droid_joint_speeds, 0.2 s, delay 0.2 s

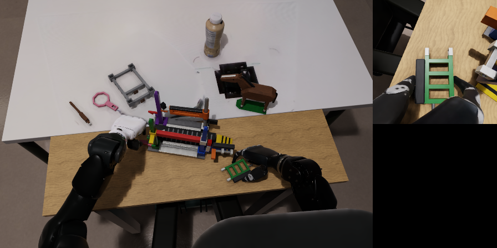R joints -20 -24 14 -19 -41 21 65, 368 -119 15, -21 46 -86, 93 37 -2, 54, tips -1 81 174, -2 150 179, -14 100 120, -32 100 120, -50 102 118. L joints -37 29 -23 -4 52 11 -60, 482 174 54, -4 -18 -98, 97 -24 0, 27, tips -1 99 164, -5 143 174, 7 102 116, 26 106 115, 44 111 111. Camera 117 64 872, 44 -3 -90, -8 -100 0

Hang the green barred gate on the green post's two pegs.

[-0.10, -0.18, -0.04, 0.34, 0.48, -0.61, -0.01, 0.90, 0.000, 0.000, 0.000, 0.000, 0.000, 0.000, 0.000, 0.000, 0.000, 0.000, 0.000, 0.000, 0.000, 0.000, 0.000, 0.00, 0.00, 0.00, 0.00, 0.00, 0.00, 0.00, 0.67, 0.000, 0.000, 0.000, 0.000, 0.000, 0.000, 0.000, 0.000, 0.000, 0.000, 0.000, 0.000, 0.000, 0.000, 0.000]
